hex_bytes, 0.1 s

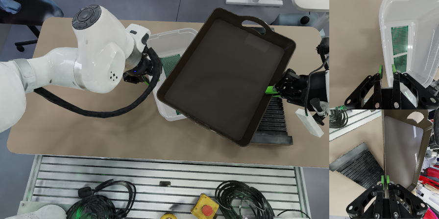R 308 545 252, -46 84 28, -72 -55 44, 7. L -41 660 353, 34 94 9, 91 -35 23, 35. Camera 741, 0 94 34, 100 0 0

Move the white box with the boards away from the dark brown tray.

800800800800800800FFF800800800800800800919
